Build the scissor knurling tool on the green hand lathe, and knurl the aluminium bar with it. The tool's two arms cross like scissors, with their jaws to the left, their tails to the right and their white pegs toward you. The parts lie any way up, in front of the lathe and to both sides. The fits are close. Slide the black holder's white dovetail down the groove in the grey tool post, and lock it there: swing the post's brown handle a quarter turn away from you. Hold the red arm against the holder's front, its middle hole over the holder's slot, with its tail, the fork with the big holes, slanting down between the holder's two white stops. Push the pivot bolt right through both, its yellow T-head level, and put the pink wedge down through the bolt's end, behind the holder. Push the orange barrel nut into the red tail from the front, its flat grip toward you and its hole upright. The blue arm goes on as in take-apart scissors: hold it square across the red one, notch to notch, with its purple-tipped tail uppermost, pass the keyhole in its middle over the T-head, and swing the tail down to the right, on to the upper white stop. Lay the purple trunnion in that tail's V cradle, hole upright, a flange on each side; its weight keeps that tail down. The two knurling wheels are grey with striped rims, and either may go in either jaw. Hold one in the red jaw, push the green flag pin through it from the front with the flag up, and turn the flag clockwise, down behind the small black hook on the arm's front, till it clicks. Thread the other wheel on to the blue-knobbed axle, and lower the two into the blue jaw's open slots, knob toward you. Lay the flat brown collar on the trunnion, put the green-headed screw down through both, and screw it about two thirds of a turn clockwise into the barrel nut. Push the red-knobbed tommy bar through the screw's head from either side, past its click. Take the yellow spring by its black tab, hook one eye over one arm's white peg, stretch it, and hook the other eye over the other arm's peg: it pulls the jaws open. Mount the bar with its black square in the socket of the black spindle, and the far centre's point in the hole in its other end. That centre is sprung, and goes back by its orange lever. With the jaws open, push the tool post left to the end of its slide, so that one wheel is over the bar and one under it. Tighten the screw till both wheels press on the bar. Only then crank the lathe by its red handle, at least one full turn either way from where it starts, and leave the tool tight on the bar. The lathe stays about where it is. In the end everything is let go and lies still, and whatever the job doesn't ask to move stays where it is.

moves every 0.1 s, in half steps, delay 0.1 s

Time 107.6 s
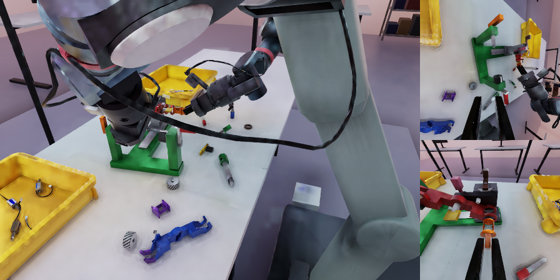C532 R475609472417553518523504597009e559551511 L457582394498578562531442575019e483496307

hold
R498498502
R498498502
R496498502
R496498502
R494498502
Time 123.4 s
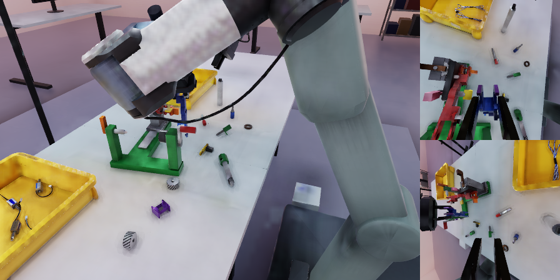C532 R502582504456579458531557576017e575484533 L475590459515585550599490486028e464537363

L487516528502516514490
L472508521502508506490
L478502510
L496498504
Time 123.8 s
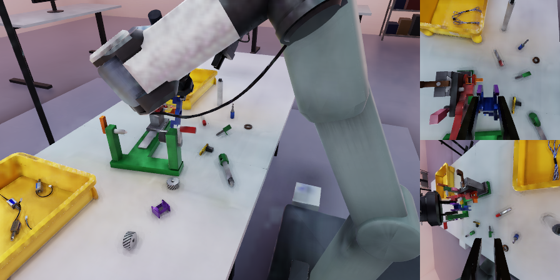C532 R502582504456579458531557576017e575484533 L471593464513586550597499476028e464538368

hold
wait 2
L494496504
L488492508500496500490
L484494506
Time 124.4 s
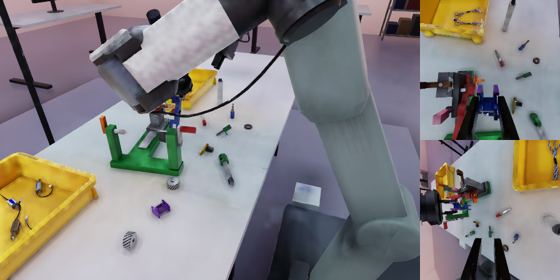C532 R502582504456579458531557576017e575484533 L471593465513586550597499477028e464538368

L486498504
L492500502
hold
hold
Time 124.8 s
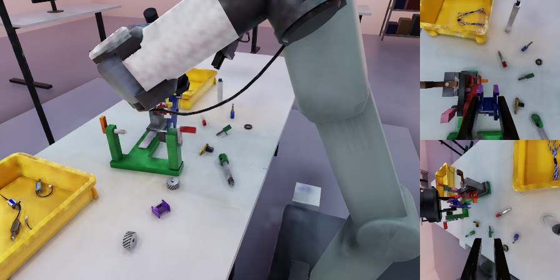C532 R502582504456579458531557576017e575484533 L469592466512586550597499478028e464537369

hold
L496500500
L496500500502502498490
hold
L494502498
